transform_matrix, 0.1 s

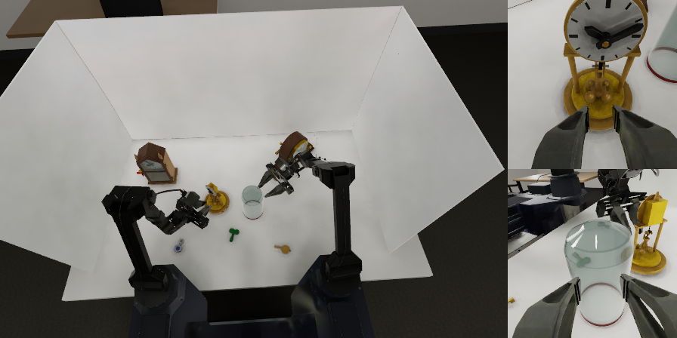R 339 -77 121, -50 83 -25, 86 51 -2, 40. L 318 160 62, 62 -55 -56, -66 -75 1, 23. Camera -163 -31 1092, 53 -1 -85, -6 -100 -2
right matrix: -0.112 0.857 -0.503 0.339 0.224 0.515 0.828 -0.077 0.968 -0.020 -0.249 0.121; gripper: 0.040
left matrix: 0.424 -0.662 0.618 0.318 -0.367 -0.750 -0.550 0.160 0.828 0.006 -0.561 0.062; gripper: 0.023

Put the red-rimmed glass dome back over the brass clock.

right matrix: -0.112 0.857 -0.503 0.338 0.224 0.515 0.828 -0.077 0.968 -0.020 -0.250 0.121
left matrix: 0.430 -0.658 0.618 0.317 -0.366 -0.753 -0.547 0.160 0.826 0.009 -0.564 0.062; gripper: 0.024
